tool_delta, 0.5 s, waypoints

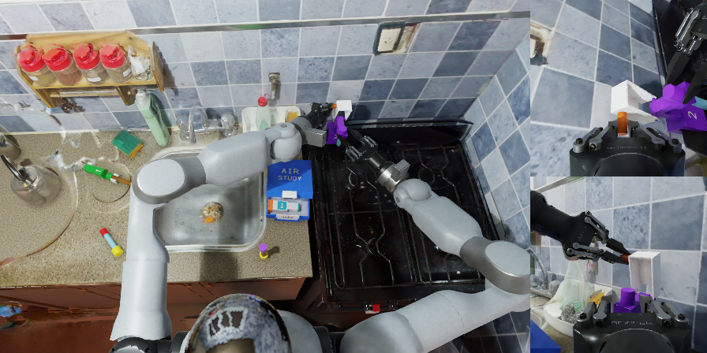R 239 988 633, -61 4 80, 80 -1 61, 41. L 196 936 701, 57 42 71, 2 85 -52, 16. Camera 1143, -2 90 43, 100 2 0

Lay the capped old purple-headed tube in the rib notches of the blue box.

R498486434499499501502 L500502500500500500484
